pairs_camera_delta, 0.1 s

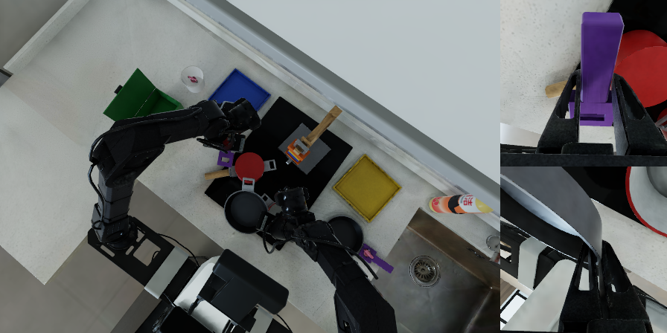R 38 167 773, -45 12 88, 83 43 36, 4. L -65 -61 794, 5 10 99, 98 18 -6, 22. Camera 900, 0 -17 -99

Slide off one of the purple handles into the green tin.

R: position x=+1 y=-4 z=-2 rotation rx=+4.3 ry=+0.5 rz=-0.2 grip=-4 | L: position x=-20 y=-11 z=+4 rotation rx=+0.9 ry=-2.1 rz=+1.0 grip=-22
